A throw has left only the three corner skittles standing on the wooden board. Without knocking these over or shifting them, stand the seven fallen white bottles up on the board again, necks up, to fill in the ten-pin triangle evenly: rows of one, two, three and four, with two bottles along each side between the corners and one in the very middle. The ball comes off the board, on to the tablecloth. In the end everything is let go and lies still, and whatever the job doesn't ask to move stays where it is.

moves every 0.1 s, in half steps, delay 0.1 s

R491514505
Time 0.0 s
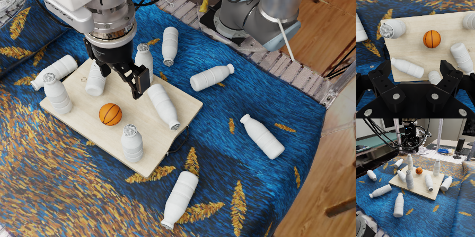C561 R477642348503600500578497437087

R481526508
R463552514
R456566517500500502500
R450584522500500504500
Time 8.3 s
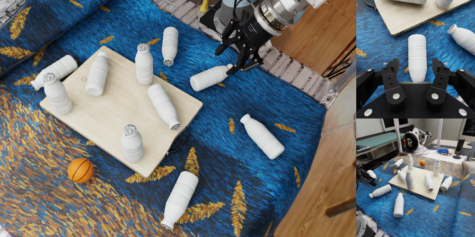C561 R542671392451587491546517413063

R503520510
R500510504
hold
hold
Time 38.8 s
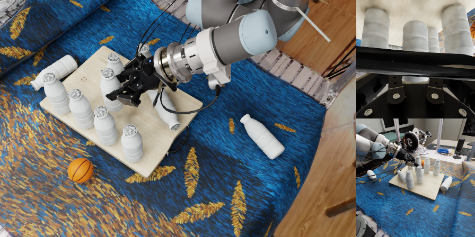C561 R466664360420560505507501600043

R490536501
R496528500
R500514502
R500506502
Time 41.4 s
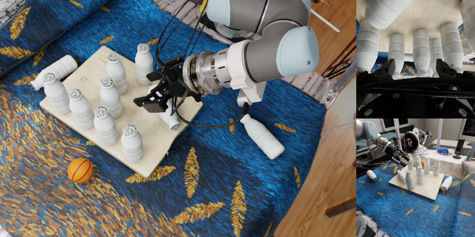C561 R487658358430566528540503592076

R553518488495560492500
R555524490497564490500
R555528490499566492500
R552530494499566494500
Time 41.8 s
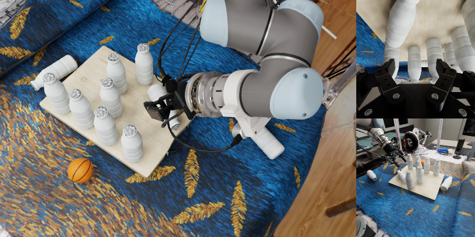C561 R497661356450570550572501570076

R540532498500554496500
R530534501500544498500
R517534504502524498500
R507534507502516500500
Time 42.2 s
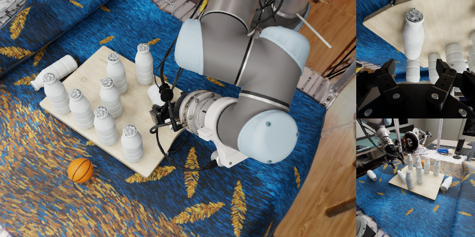C561 R503667356467571563589500546076

R501522506
R498512504
hold
hold
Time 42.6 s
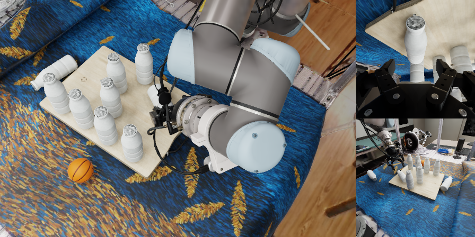C561 R503669357469570564590500544076

hold
R497520506
R495536513
R490558521
R489564523
R488556521
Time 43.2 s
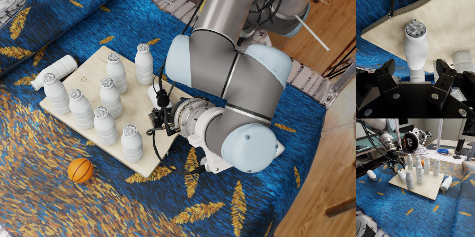C561 R502678360469571564590500544076

R492544517
R493528511
R495522509
R496510504500498500460
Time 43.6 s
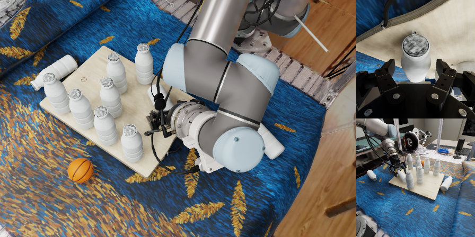C561 R501684362469571564590500544076

R498506502500498500460
R500502502500500500460
R500500500500500500460
R500500500500500500460
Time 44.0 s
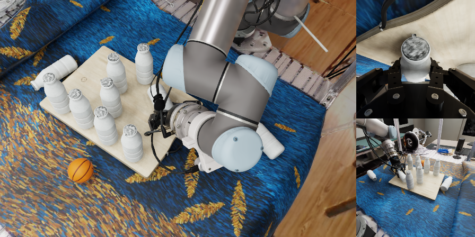C561 R500685362469571564590500544043

R500500500500500500460
R500500500500500500460
R500480500500500500460
R500460500
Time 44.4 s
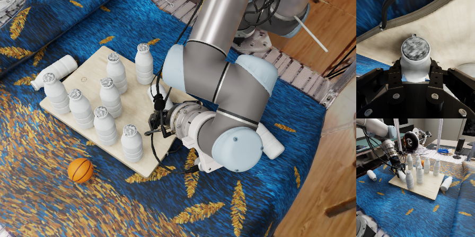C561 R500684362469570564590500544043

R489424495494498499490
R481404492487498495490
R462376488475496491490
R450364487468496485490
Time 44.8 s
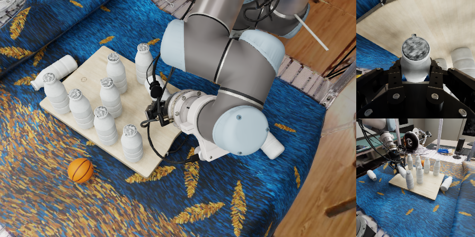C561 R497668361470575558589500545043

R432358489460494482490
R423362493458494481490
R409382500453494477490
R402400503451496475490
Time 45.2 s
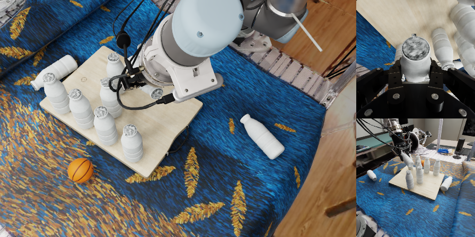C561 R484644360478591536588502548043

R392438508447498472490
R390460510444498470490
R395496518442498468490
R403514519442498468490
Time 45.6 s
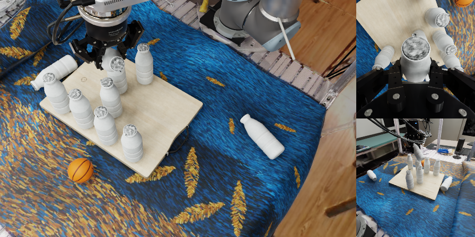C561 R465636361496600502587502549043

R421552527438502465490
R431574532433502461490
R452602538431504459490
R462610536431504461490
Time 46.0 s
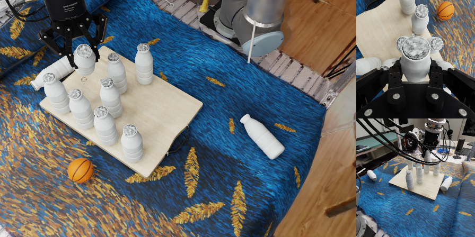C561 R452647367519591463588501547043

R483608524444506468490
R489598513457504477490
R502574498476502487490
R503558494487502493490
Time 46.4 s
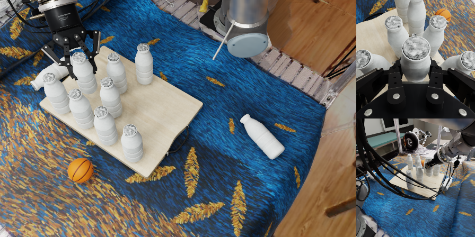C561 R449665370531572438589500545043

R505534493
R502528498
R500514500
R500508500
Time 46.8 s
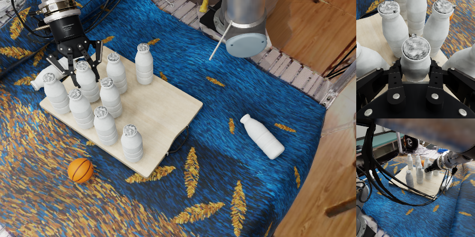C561 R450670369531571437590500544043

hold
hold
hold
R500500500500500500517
R500500500500500500517
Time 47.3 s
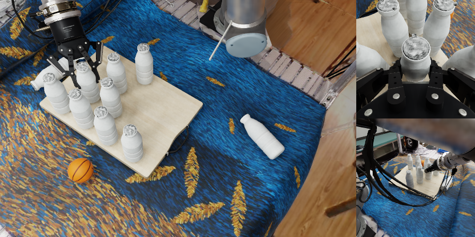C561 R450670369531571437590500544043

R500500500500500500517
R500500500500500500515
hold
hold
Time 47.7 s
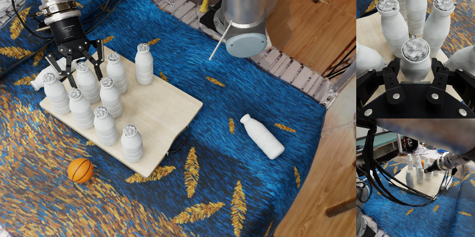C561 R450670369531571437590500544061

hold
R495486511
R489474523
R478452541
R474442551500496502500
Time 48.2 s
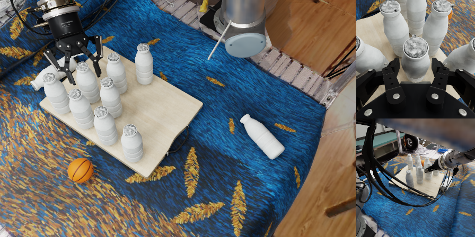C561 R448667372531571436590500544061

R469448548503484508500
R470464538503472512500
R470486523504456518500
R470494517504444522500
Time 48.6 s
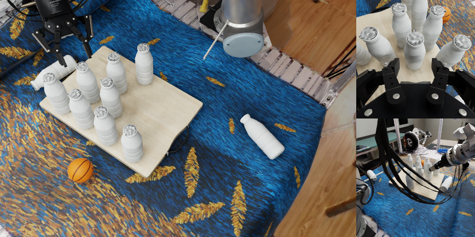C561 R443659380535573442582505557061

R468502518505432526500
R464506520505428528500
R462512522503424526500
R462514522503424524500
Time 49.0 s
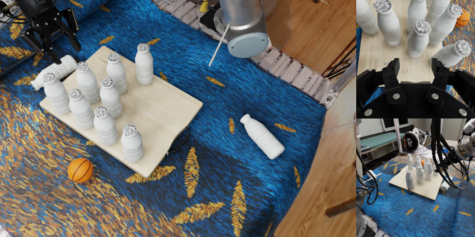C561 R437660383544582462549514586061

R460516521502424522500
R458516517500424522500
R453520513498422522500
R451520513498422522500
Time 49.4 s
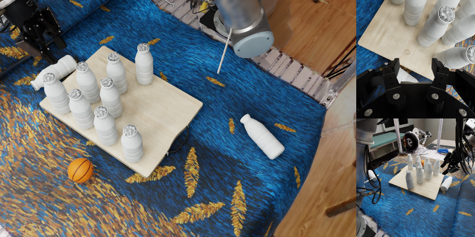C561 R429662387545588484501517598061

R447522514496422521500
R445524512494422521500
R449524512492428517500
R455524509492436517500
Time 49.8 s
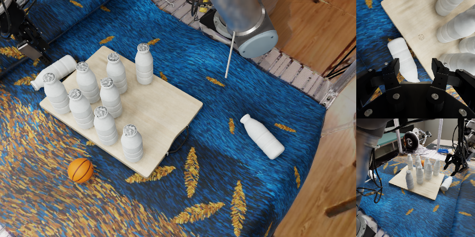C561 R420666389536593501453518587061

R465526508493452511500
R472528503493460509500
R486526502497476506500
R494530501498484504500
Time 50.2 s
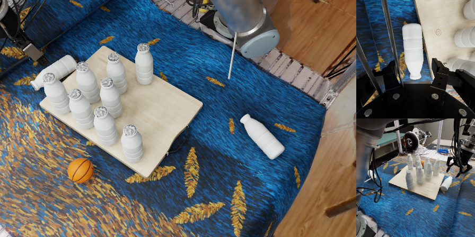C561 R414671390530595505431518570061

R500516500500494502500
R498506500
R500500498
hold
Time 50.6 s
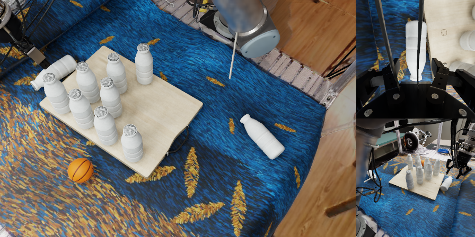C561 R414674390529595506429517569061

R504518498
R508536499
R514558498
R516562496
R514556496
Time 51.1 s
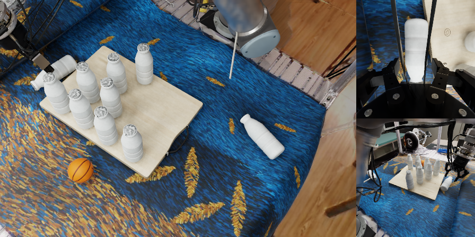C561 R416682390529595506429517568061

R510542497
R506526497
R504520498
R502510498500500500460
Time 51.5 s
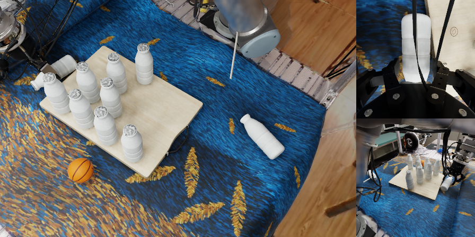C561 R418689390529595506429517568061

R500504500500500500460
R500500500500500500460
R500500500500500500460
R500500500500500500460
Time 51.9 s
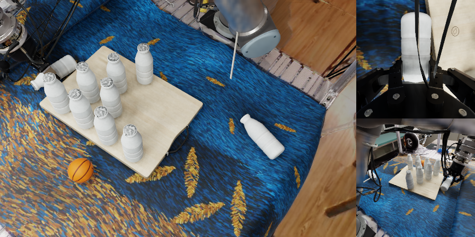C561 R418689390529595506429517568043

R502500500500500500460
R502480500500502502460
R502462500
R512424497503510506490
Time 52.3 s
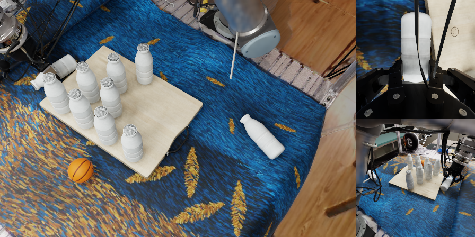C561 R418687390529596506430517569043

R519402494505516511490
R541374487513532523490
R555364486515540530490
R572358478521548540490
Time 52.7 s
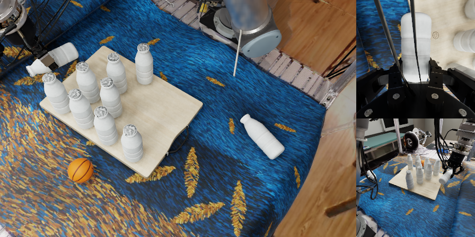C561 R424667388519598508441505580043

R576362475521548544490
R581376469521548548490
R581386467520544550490
R583408467520540552490
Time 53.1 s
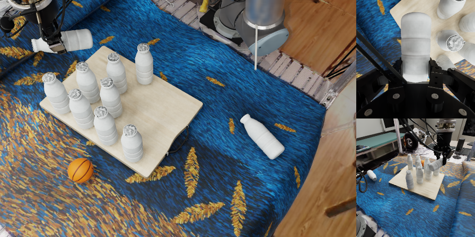C561 R438644383495598519469480593043

R583422467520538552490
R579448471518536550490
R577460471516534551490
R574478476515530549490
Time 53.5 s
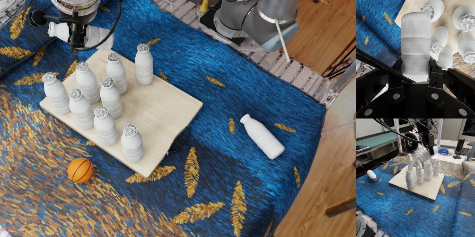C561 R453633378471589534500464593043

R572486476513530549490
R568502480513526547490
R564510483511526545490
R559524487511522543490
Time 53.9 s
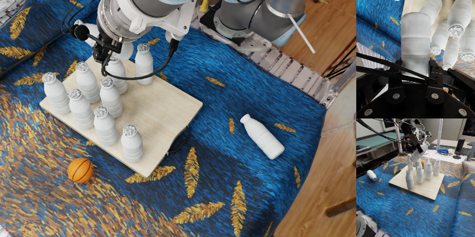C561 R465633374453574548527460588043

R555530490509522543490
R551538490507520542490
R549540490507520542490
R543546491504520540490
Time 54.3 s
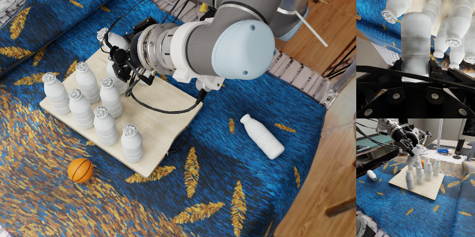C561 R475639372443558558549467581043

R540550494505518542490
R531556492503518542490
R529560493503518542490
R521564494500518540490
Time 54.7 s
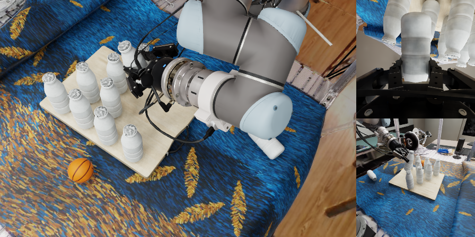C561 R481649371438541567565480573043

R515566494498516540490
R506568497498512534490
R502568500497510530490
R496558504498506518490
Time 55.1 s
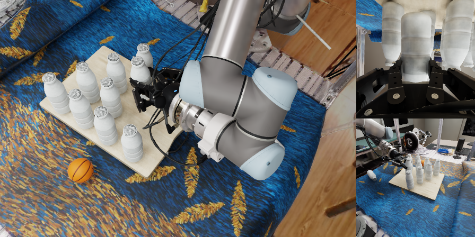C561 R483660370436528572574496567043

R493548507499504512490
R492534505
R496526502
R500514500
